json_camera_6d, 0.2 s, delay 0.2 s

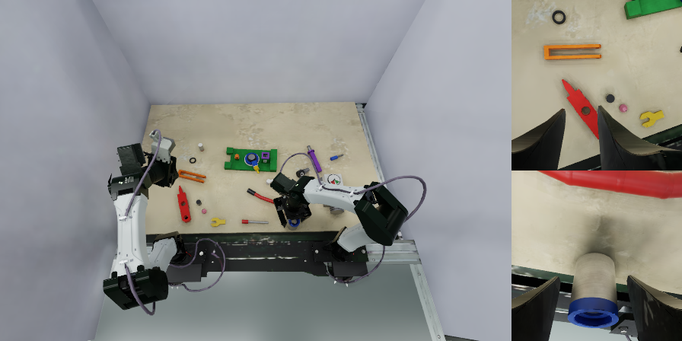R 145 201 956, -5 46 89, 96 -22 17, 69. L -295 13 851, 25 -26 93, 94 28 -17, 33. Camera 966, -1 -48 -88
{"right": {"position": [0.145, 0.201, 0.956], "rotation": [-0.276, -0.859, 0.430, 0.960, -0.225, 0.168], "gripper": 0.069}, "left": {"position": [-0.295, 0.013, 0.851], "rotation": [0.220, -0.923, -0.314, 0.944, 0.283, -0.172], "gripper": 0.033}}

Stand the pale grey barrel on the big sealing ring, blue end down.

{"right": {"position": [0.147, 0.209, 0.963], "rotation": [-0.285, -0.843, 0.457, 0.958, -0.244, 0.149], "gripper": 0.069}, "left": {"position": [-0.295, 0.013, 0.851], "rotation": [0.220, -0.923, -0.314, 0.944, 0.283, -0.171], "gripper": 0.033}}
